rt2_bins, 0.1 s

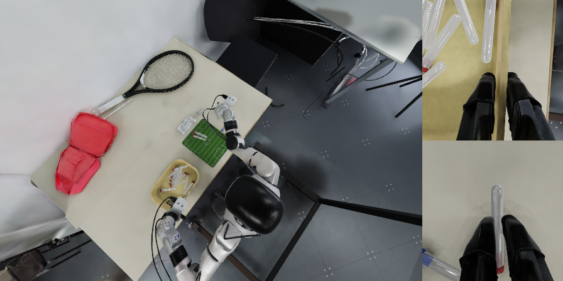R 328 -343 17, 1 -45 -90, -100 -2 1, 10. L 210 190 50, 12 -54 -83, -99 -8 -9, 5. Camera 162 23 880, 15 -19 -97, -79 -61 0

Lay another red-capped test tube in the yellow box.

0 128 129 131 125 128 128 255 128 128 128 128 128 128 255
